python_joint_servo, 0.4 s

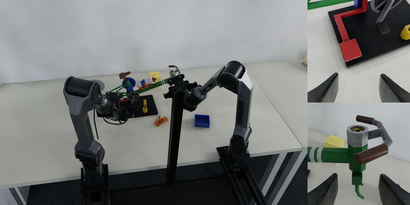R joints 50 101 -36 64 -57 -46, 366 -120 162, 96 -3 -29, 6 -95 30, 49. L joints -27 87 -20 -13 -15 9, 286 175 77, 63 -23 -74, -34 -94 0, 49. Camera -688 184 1000, 74 -13 -66, -16 -99 2
right.servo_j([0.877, 1.758, -0.632, 1.111, -0.990, -0.798])
right.gripper.move(0.049)
left.servo_j([-0.468, 1.519, -0.357, -0.224, -0.260, 0.149])
left.gripper.move(0.049)

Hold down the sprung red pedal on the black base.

right.servo_j([0.908, 1.753, -0.594, 1.158, -0.989, -0.806])
right.gripper.move(0.050)
left.servo_j([-0.468, 1.519, -0.360, -0.219, -0.260, 0.145])
left.gripper.move(0.050)
